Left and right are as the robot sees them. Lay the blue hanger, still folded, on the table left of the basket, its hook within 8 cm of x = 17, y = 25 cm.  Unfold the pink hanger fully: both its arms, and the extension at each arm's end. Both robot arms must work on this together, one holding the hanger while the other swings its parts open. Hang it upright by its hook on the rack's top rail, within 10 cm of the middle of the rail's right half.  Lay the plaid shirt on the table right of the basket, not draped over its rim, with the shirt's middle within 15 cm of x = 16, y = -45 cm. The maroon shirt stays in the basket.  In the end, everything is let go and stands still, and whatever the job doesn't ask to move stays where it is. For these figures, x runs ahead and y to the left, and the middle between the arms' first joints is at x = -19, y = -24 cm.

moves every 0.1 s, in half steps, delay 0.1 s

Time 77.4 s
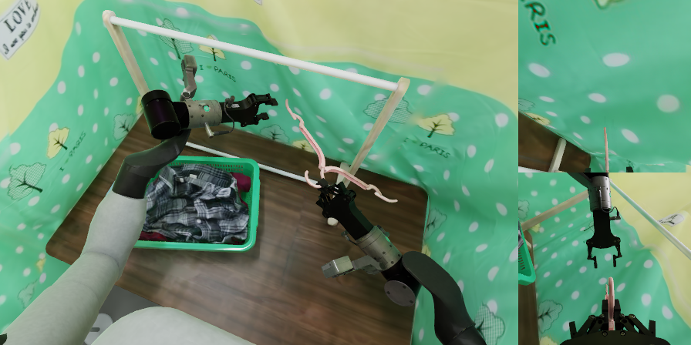C562 R537643323439481577545412514005e611625207 L509640371582540541540409508044e424652281

R490462495485508518495 L440524458509516508500
R492464496487508517495 L442524464509514510500
R491458497483510520495 L442522464514518510500
R488452495480512523495 L441522460517524513500
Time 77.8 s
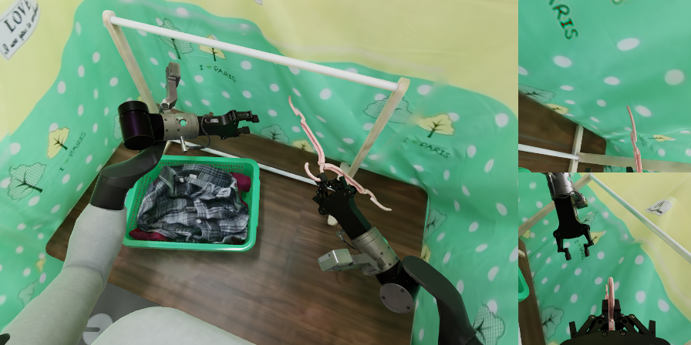C562 R536635323447482583558421520005e612623205 L498645362584542534546411496044e415654276

R489466493490506514495 L460516479509514510500
R491466497488506516495 L467512481509514510500e446474496
R494458502480514523495 L459516471514524512500e436466495
R488442502481512525495 L448526470518526517500
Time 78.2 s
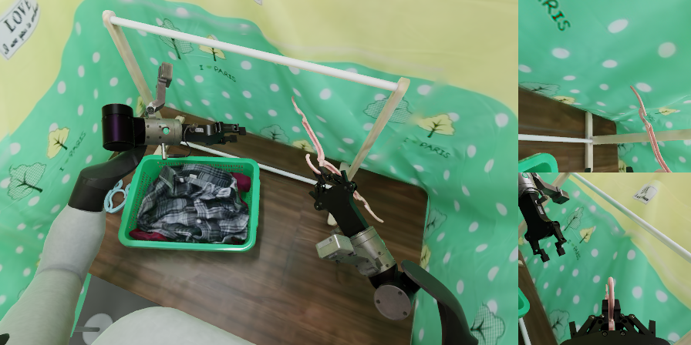C562 R534627323456486589570433524005e613621204 L490647356586544526550416479044e405650273

R489440506481512525495 L455524470518526517500
R491438511483514524495 L458516474518526515500e401408505
R488434516483512526495e488528533 L454524475517528520500e408398507
R491432524483512526495e481536546 L457522478517528520500
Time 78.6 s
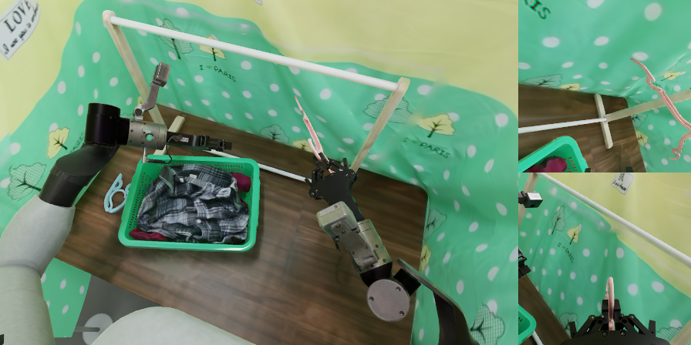C562 R533617325467494594584452526005e612623208 L482650350585550515552426458044e391639273

R494432527483512526495 L462516479518526517500
R495432529483512526495 L465512477518526515500
R497430530483514526495 L468510479518528515500
R496432533483514526495 L470508480518528515500e473434507
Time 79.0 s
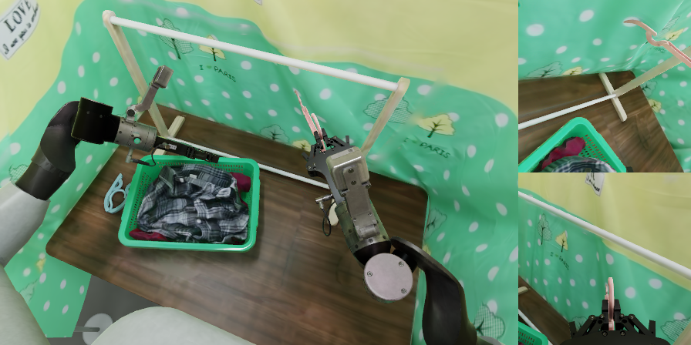C562 R532606331477504597593473523005e606629221 L475654345580559505549439438044e383626275

R497432537483514526495 L471508482518526515500e474434504
R497432537483514526495 L467512483520526517500
R499432536484512528495 L471508482519528515500
R498456521493506517495 L473506481519528515500
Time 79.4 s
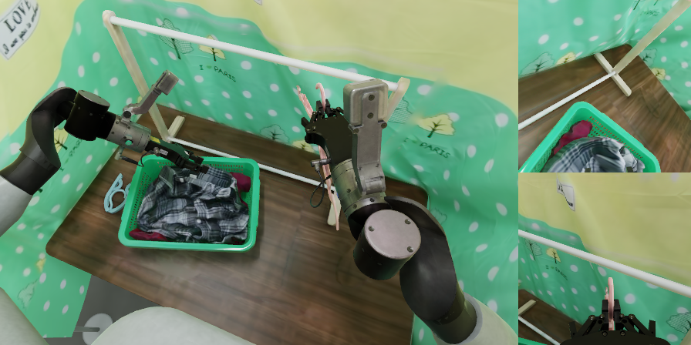C562 R532594338486516598599495515005e595634239 L469656341574568498540454421044e379616276

R501480508 L476506483519526513500
L477506482517528513500
L476508485518528515500
Re513484500 L479504486519528515500
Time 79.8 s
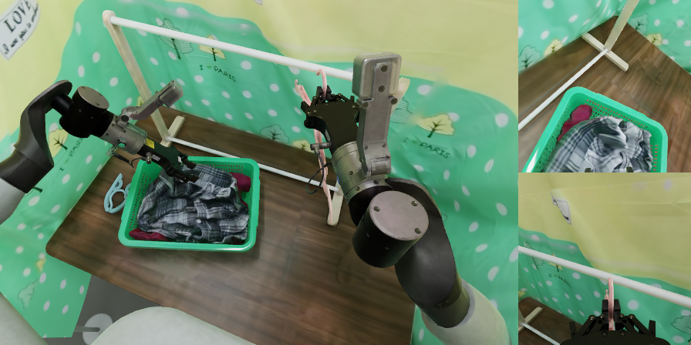C562 R532590339486516598599499514005e591633245 L464658337565576493526469409044e378611276

Re515482500 L478504484519528513500
L478506484519528513500
L478508484519526515500
L488502489511516507500e495478497
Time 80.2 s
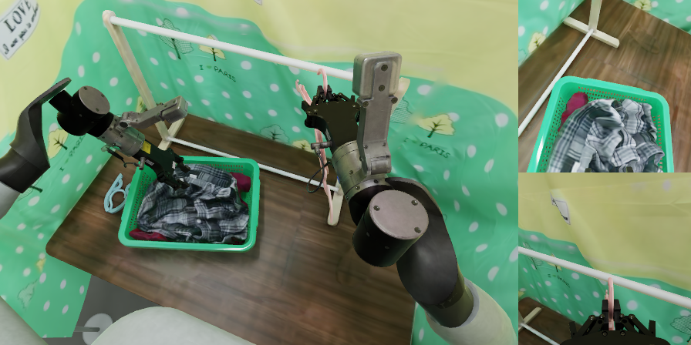C562 R532590340487516598599499514005e593632245 L459660334555583492509484402044e377608275

L491500490508514506500e495480497
L484504495512516511500
L487502492511518509500
Re509488501 L494500494506510504500
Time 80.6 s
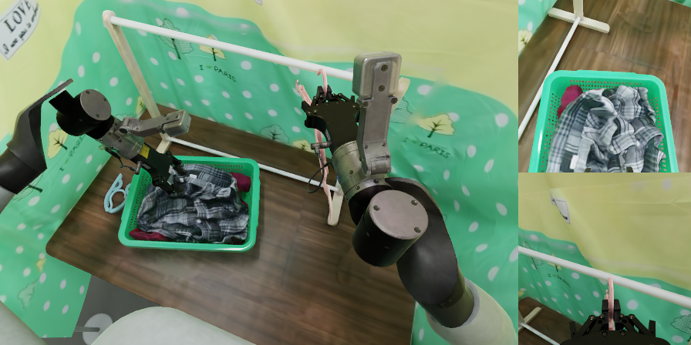C562 R532590340487516598599499514005e593631245 L457661332549587492498492400044e376606275

Re508488499 L494502494506508504500
L489504493509512508500
L489504491511516507500
L489502493510514505500
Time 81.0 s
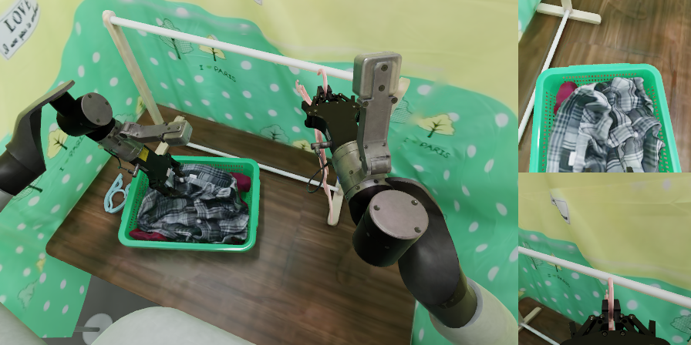C562 R532590340487516598599499514005e594630244 L455662331544590493489497401044e376605274

L494500494506508504500e497486497
L497500497e498488501
hold
hold
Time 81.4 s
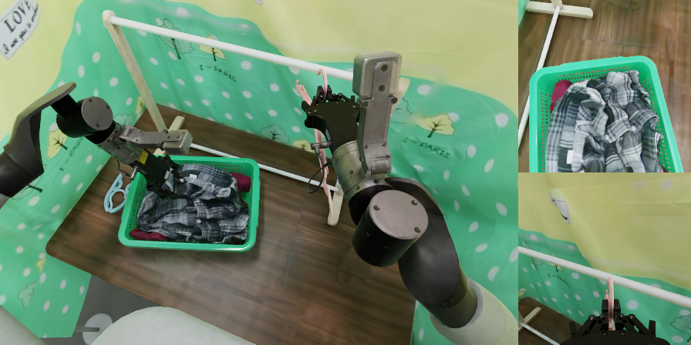C562 R532590340487516598599499514005e594630245 L454662330541591494484500401044e375603274

hold
R496500527
R494500552
R493500536
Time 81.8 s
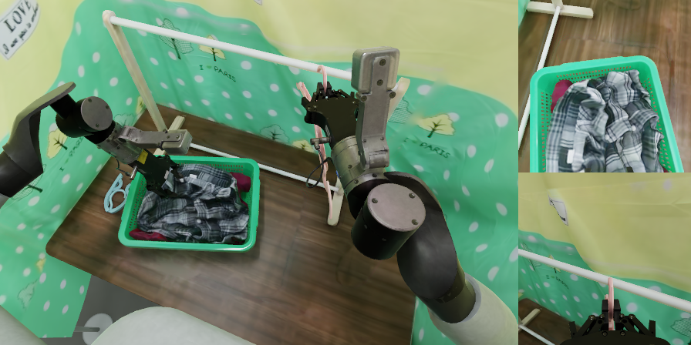C562 R532590343487516598599499513005e593629246 L454662330541591494484500401044e375603274

R495500531
R493500536
R493502538
R494500521
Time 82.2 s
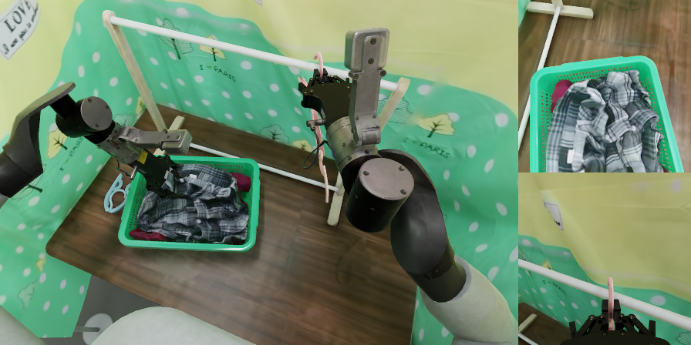C562 R531591351487516598599499513005e592628249 L454662330541591494484501401044e375603274

R495506512
R495512510
R495516510
R496518506
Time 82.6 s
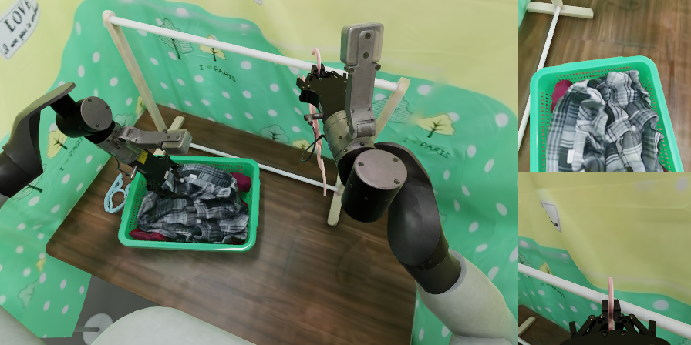C562 R531592354487516598599499513005e591628250 L454662330541591494484501401044e375603274

R496518501
R498520501
R498518501
R497514499
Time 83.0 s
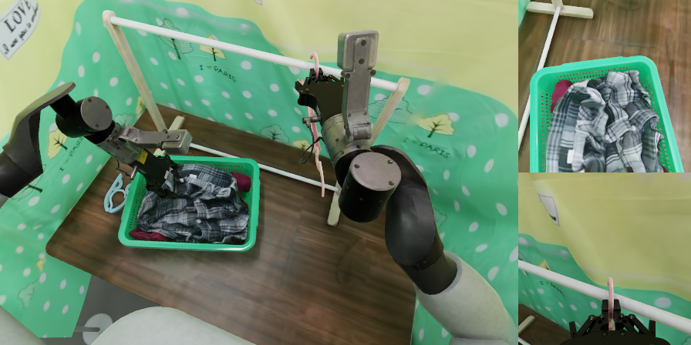C562 R531595355487516598599499513005e591629249 L454662330541591494484501401044e375603274

R497508499
R497504499
R497502499
R497502499
R497502499
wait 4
R500500500500500500514
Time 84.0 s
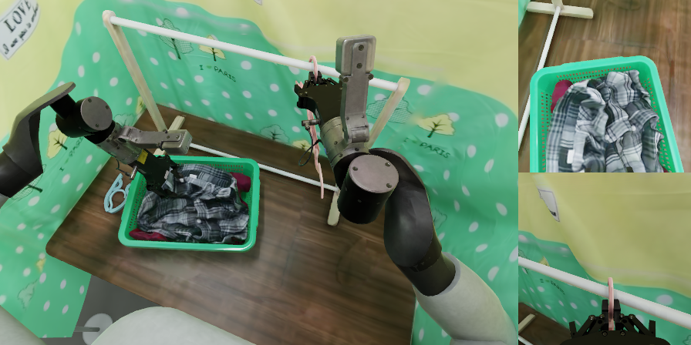C562 R530596355487516598599499514005e591629248 L454662330541591494484501401044e375603274

R500500500500500500511
R500500500500500500508
hold
hold
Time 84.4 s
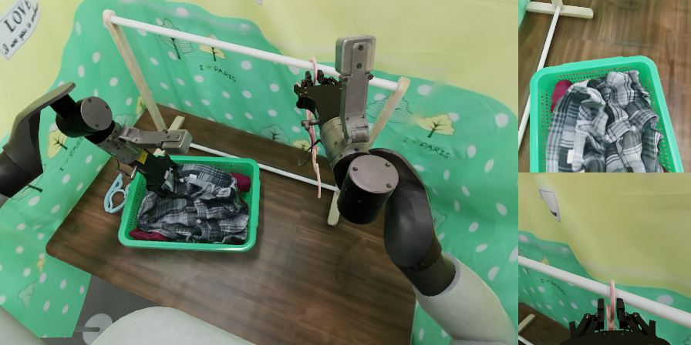C562 R530596355486516598599499514015e591629248 L454662330541591494484501401044e375603274

hold
hold
hold
hold
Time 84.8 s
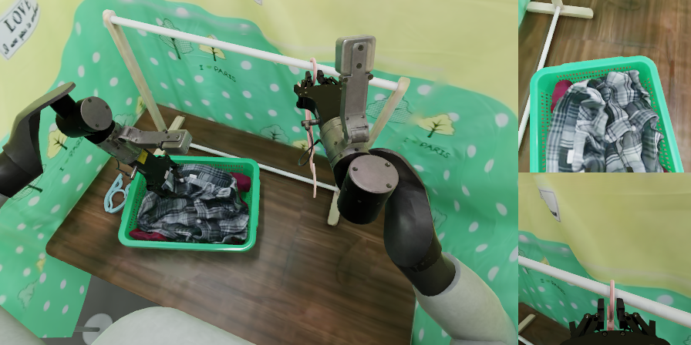C562 R530596355486516598599499514015e591629248 L454662330541591494484501401044e375603274

hold
hold
hold
hold
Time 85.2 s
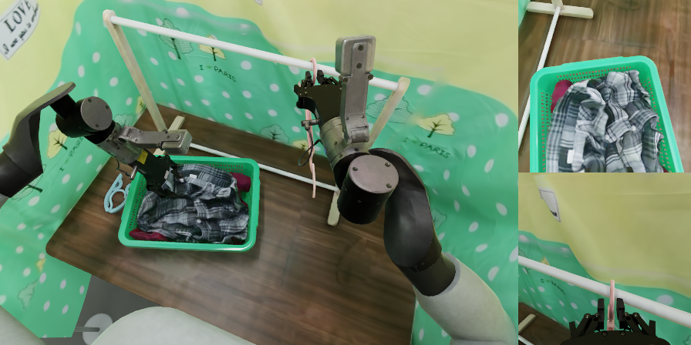C562 R530596355486516598599499514015e591629248 L454662330541591494484501401044e375603274

R504496473500500500530
R506492448500500500530
R507486437500500500519
R506486435
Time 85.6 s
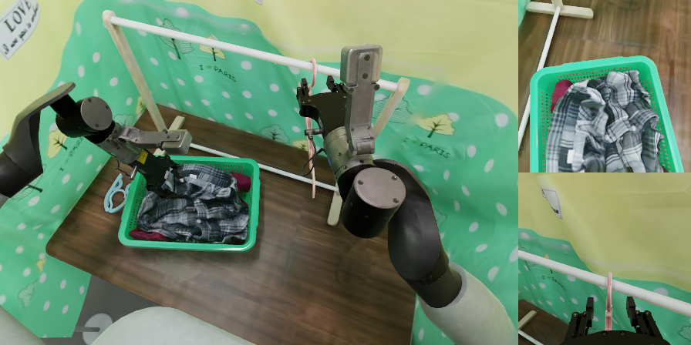C562 R531596348487517598599499513042e593630245 L454662330541591494484501401044e375603274

R510486438
R513488441
R535494453
R555500463
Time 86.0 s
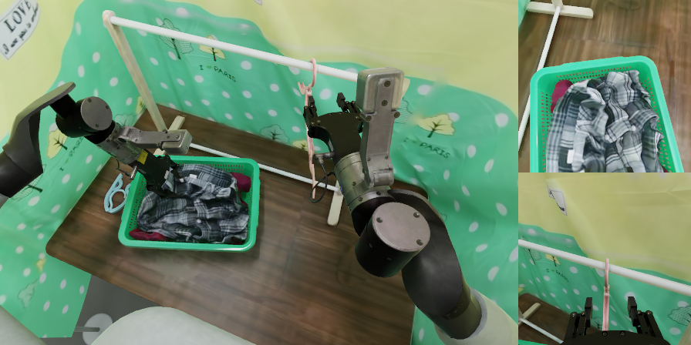C562 R534594336487517598599500513044e597632239 L454662330541591494484501401044e375603274

R564506471500504500500e533506433
R565506473e529504432 Le500486500
R565508473 Le498486501
R571508473500504500500 L499498503
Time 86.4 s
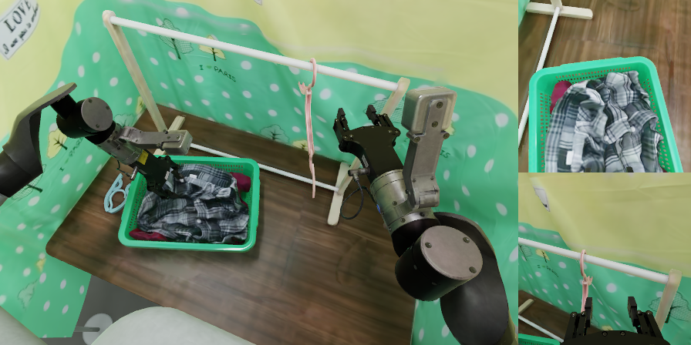C562 R547594330488517598599500513044e604631226 L454662330542591494484500401044e375602274

R543506484
R539506485 L508514498
R552506479500500500500 L516526497
R572510477 L520532496
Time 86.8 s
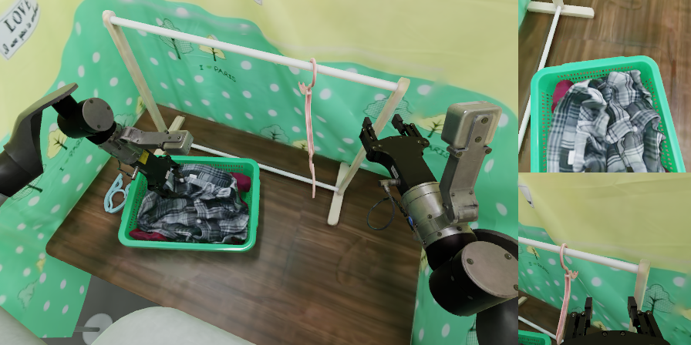C562 R558596327489517598599500511044e609628212 L455663330541591495485501401044e375602274

R541510485 L513522494
R544516488497504499500e504486453 L513522494
R555516487e503480436 L518528496
R571522486 L521534493
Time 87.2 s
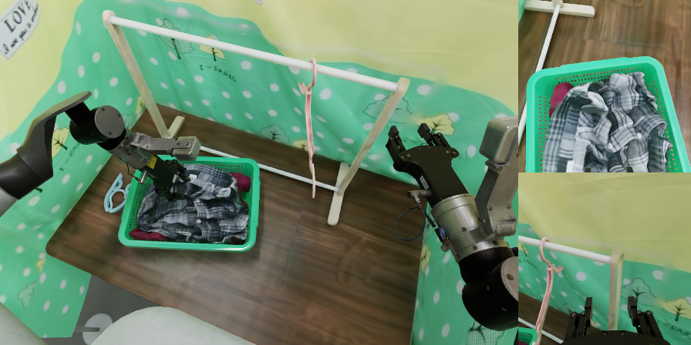C562 R568597323490517598600500510044e611624198 L457668330541591495485501401044e376603276

R572528489497504499500 L515530493
R573534491 L507526496e504494507
R568532491 L506524498e504492507
R542522493 L503510501
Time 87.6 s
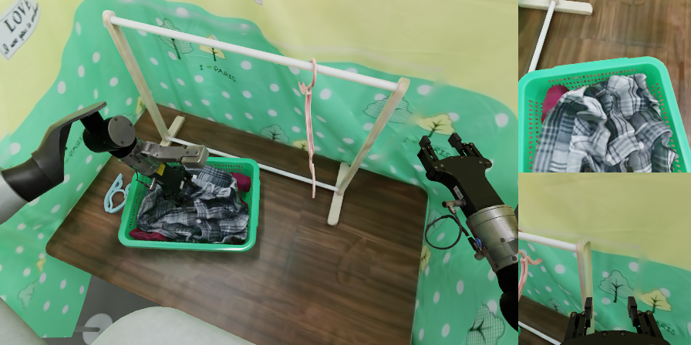C562 R583602321492517598600498509044e610622187 L460674329541591494484501401044e377604277

R542520495499504503500 L502508499
R554522493 L500512500
R565526492 L500516500
R542518495 L499512498
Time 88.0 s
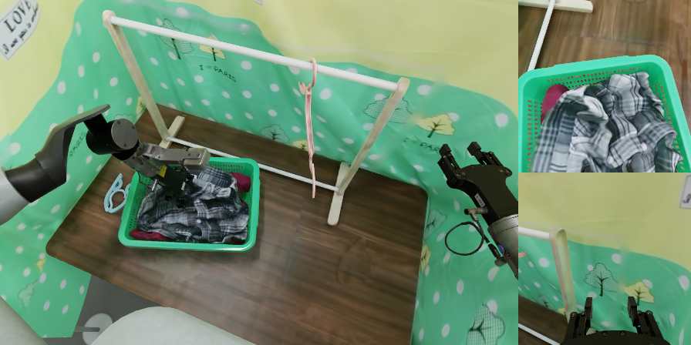C562 R593606320493517598600499507044e607625182 L460676329541591494484501401044e378604278

R534514495500504500500 L501510497
R532512496 L499510498
R530512497 L499510498
R526508496 L500508500
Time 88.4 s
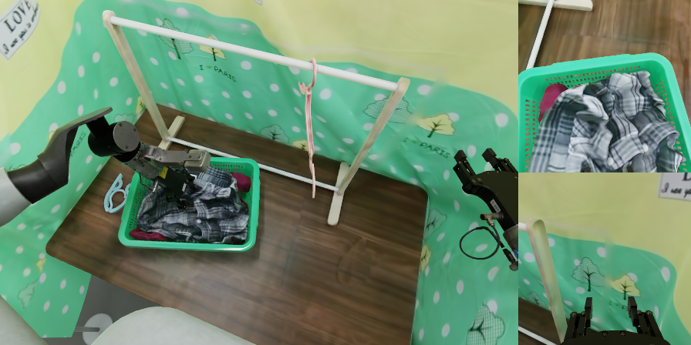C562 R600609319495518598600499506044e606627180 L460677329542591494484501401044e378605278

R520506498 L500508500
R516506497 L499508498
R514504498 L499510498
R512504498 L497510497
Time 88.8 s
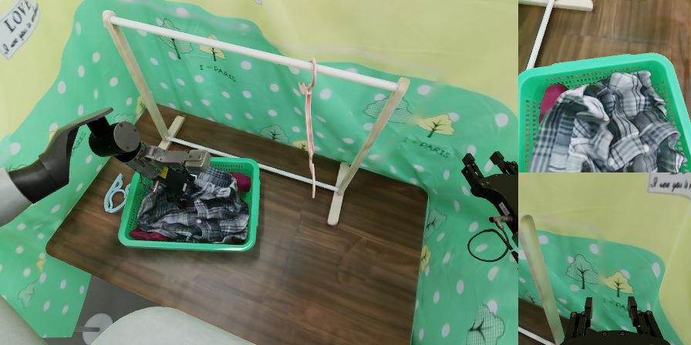C562 R605611319495518598600499505044e605627179 L461678330542591494484501401044e378605278

R512504498 L497510497
R512504498 L497512497
R510502499501502502500 L497512497
L497510497
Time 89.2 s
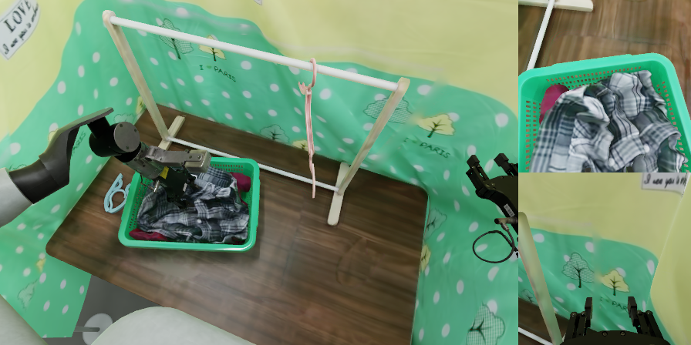C562 R607612318495518598600499505044e605627178 L461678330542591495484502401044e378605278

L497510497
R497498499 L497510497
R497498499 L497510497
R497498499 L496510495
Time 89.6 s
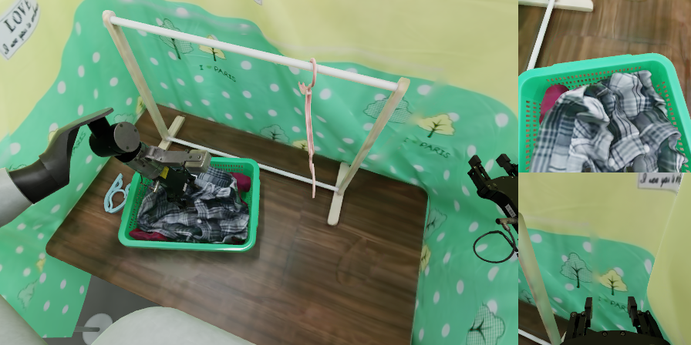C562 R608612318496517598600499504044e605627178 L461678330542591495484502401044e378605278

L496510495
L497510497
L497510497
L496510495
L496510495
L496510495
L496510495
L496510495
L497508499498498501460
L500508500496498501460
L499508498496498501462
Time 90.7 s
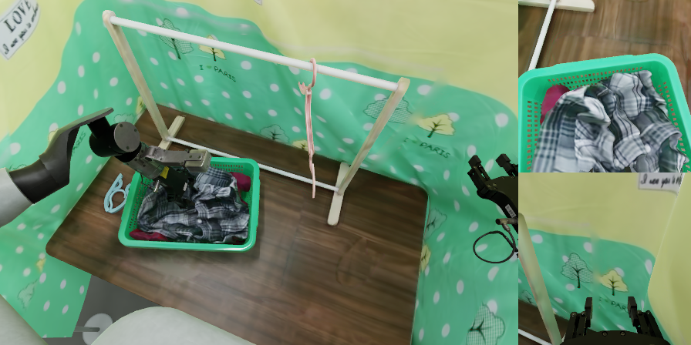C562 R607612318496517598600499504044e605627178 L461678330542590495484502401039e378605278

L499508496498500501462
L496508495498500501462
L496508495
L497508497
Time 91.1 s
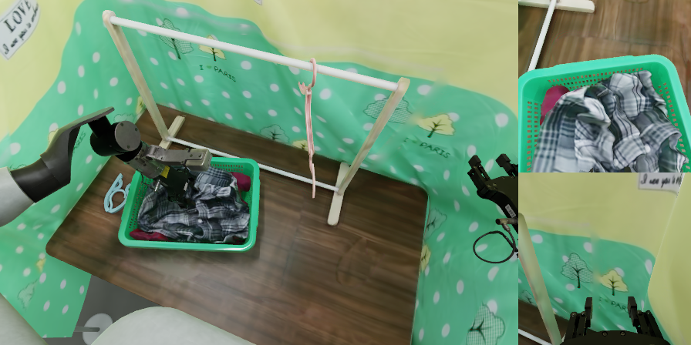C562 R607612318496517598600499504044e605627178 L461678330543590494484501401039e378605279

L497508497
L497506497
L497506497
L497506497
L497506497
L497506497
L497506497
L497506497
L497476497
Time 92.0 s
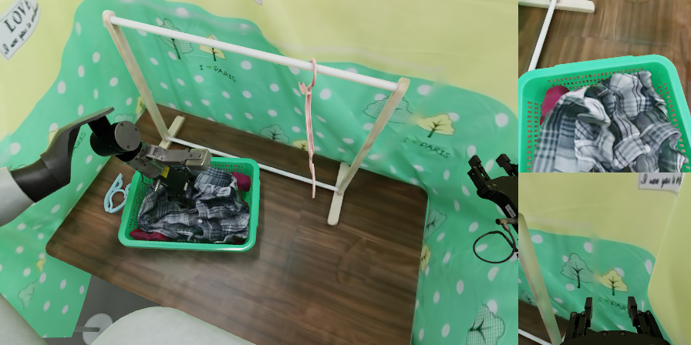C562 R607612318496517598600499504044e605627178 L461678330543590494485501401039e378605278

L497448497
L499426503
L502420506
L502408508
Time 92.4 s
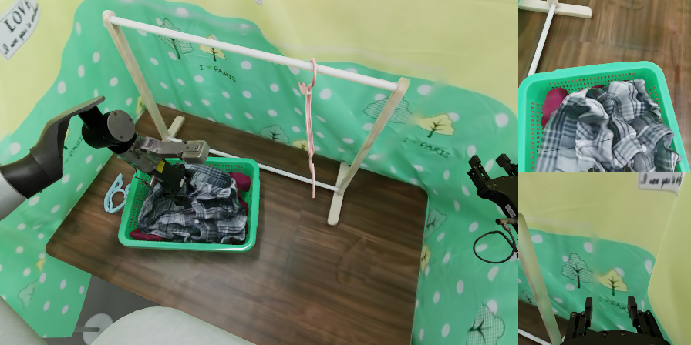C562 R607612318496517598600499504044e605627178 L461669329541591492485498401039e378603278

L502400508
L502396506
L501394504
L498396494
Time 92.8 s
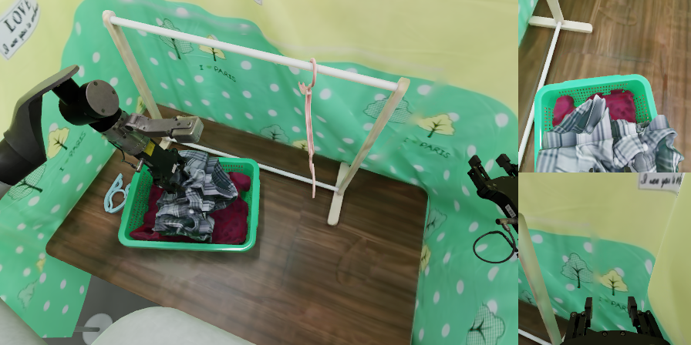C562 R607612318496517598600499504044e605627178 L461650328542591492485498401039e377598278

L491396486
L493430490
L493460498e496468487
L499484503
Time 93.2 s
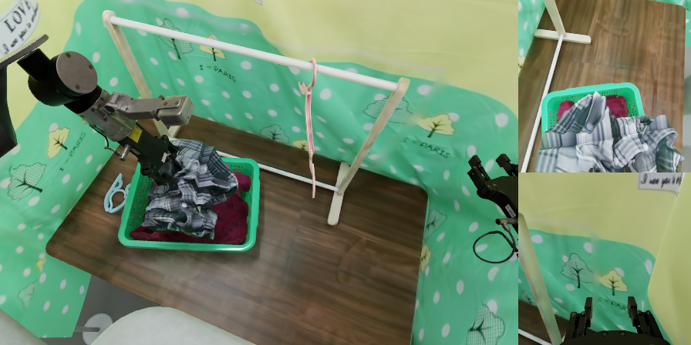C562 R607612318496517598600499504044e605627178 L460636326542591493485499401039e377587276

L501494502
L503494501
L503494501
L501494502
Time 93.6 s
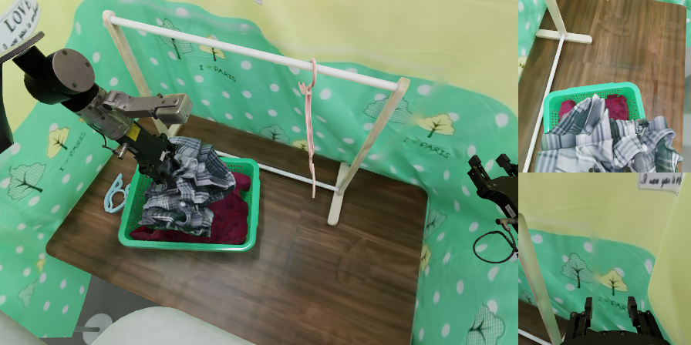C562 R607612318496517598600499504044e605627178 L460636326542591493485500401039e376586275

L501496502
hold
hold
hold
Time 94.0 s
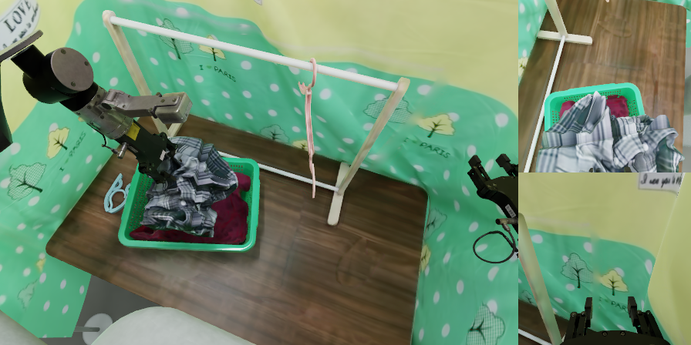C562 R607612318496517598600499504044e605627178 L460635326542591494485500401039e376586275

hold
hold
hold
hold
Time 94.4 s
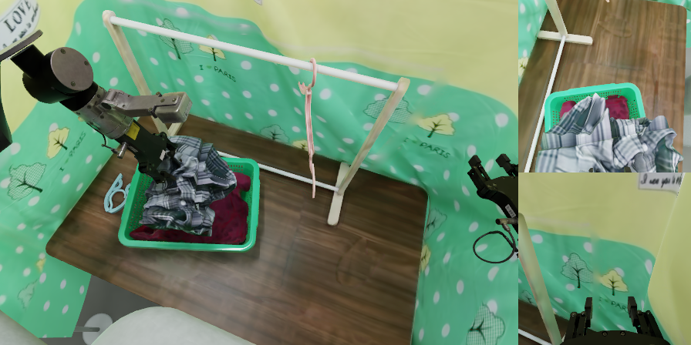C562 R607612318496517598600499504044e605627178 L460635326542591494485500401039e376586275

hold
hold
hold
hold
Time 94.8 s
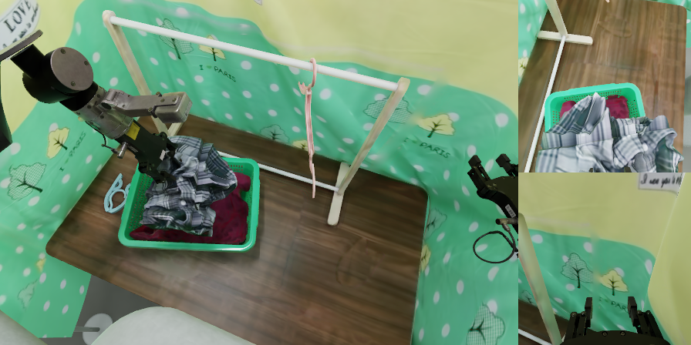C562 R607612318496517598600499504044e605627178 L460635326542590494485500401039e376586275

hold
hold
hold
hold
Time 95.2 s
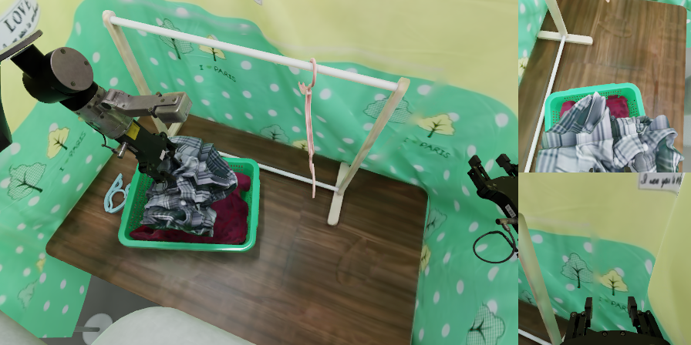C562 R607612318496517598600499504044e605627178 L460635326542590494485500401039e376586275

hold
hold
hold
hold
